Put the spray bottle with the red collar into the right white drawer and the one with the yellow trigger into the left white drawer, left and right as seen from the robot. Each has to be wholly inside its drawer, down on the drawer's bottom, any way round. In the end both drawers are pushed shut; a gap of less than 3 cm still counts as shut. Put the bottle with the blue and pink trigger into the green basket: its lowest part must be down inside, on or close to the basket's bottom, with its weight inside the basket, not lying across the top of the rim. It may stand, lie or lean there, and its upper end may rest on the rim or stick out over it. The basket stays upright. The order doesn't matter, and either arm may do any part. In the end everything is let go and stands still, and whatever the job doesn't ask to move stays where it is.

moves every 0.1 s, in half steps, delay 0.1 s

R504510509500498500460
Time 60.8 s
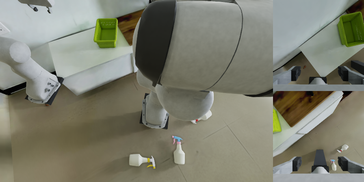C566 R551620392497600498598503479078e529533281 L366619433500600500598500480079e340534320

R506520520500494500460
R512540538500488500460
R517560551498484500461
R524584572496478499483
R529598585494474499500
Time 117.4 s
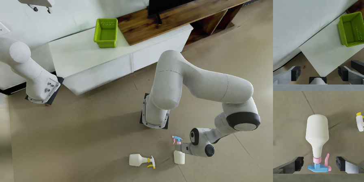C566 R595780247478597503403478507070e610630289 L366619433500600500598500480079e340534320

R490602491497504497500
R495592488
R501572488
R506558493496506493500e423526373
R512540495498508489500e437514393
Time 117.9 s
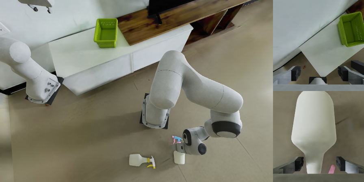C566 R591794247475597501403475505070e603642282 L366619433500600500598500480079e340534320

R514524493498508489500e453506423
R511512498500508492500
R510506502499506494500
R513502507497504495500
R515502508497504495500
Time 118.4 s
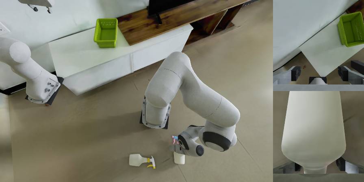C566 R592797246478598502403478507070e596643271 L366619433500600500598500480079e340534320

R511502507
R505502503
Re500500502
Re501500502
Re501500502
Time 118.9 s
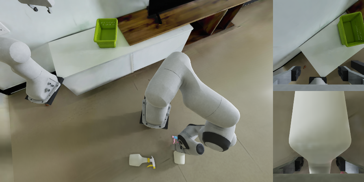C566 R593798247480598501402480509070e596643271 L366619433500600500598500480079e340534320

Re504500507
Re506500510
Re507500512
Re507500512
Re507500512
Re507500512
Re507500512
R502500500500500502460
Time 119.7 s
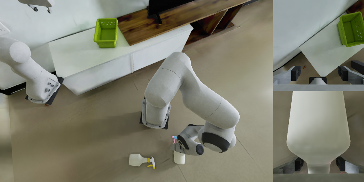C566 R593798246480598502402480509070e596643270 L366619433500600500598500480079e340534320

R502500500500500502460
R502500500500498502460
R502500500500498502469
R500500500500498502473
R500500500500498502473
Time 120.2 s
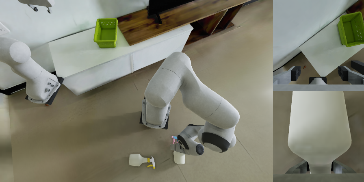C566 R593798247480598502402480509029e596643270 L366619433500600500598500480079e340534320

R500500498500498502473
hold
R497500497
R495500497
R496500499
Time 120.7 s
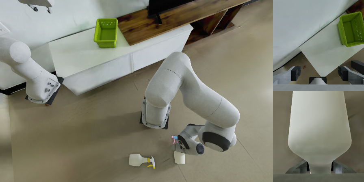C566 R593797246480598501402480508028e596643271 L366619433500600500598500480079e340534320

hold
hold
hold
hold
R502484500 L487502503500496500460
R504470499 L471506508500490500460
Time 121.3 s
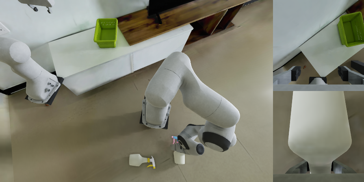C566 R593798246479598501403479508028e597642270 L366619433500600500598500480062e340534320

R508440500 L444510511500480500460
R513412499 L421514514500472500460
R524376502 L392520515500464502481
R535350508500498498490 L373524515500458502500
R559340537502484499490 L350528508500450502500
